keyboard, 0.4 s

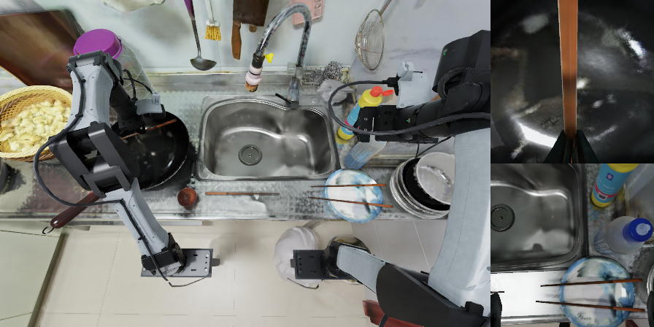R 288 399 268, 1 88 48, 100 1 -3, 98. L -355 580 396, 0 100 -3, 38 -3 -92, 6. Camera 709, -2 91 42, 100 2 0

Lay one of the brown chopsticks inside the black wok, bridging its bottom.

L> a12 f4 w8 x6
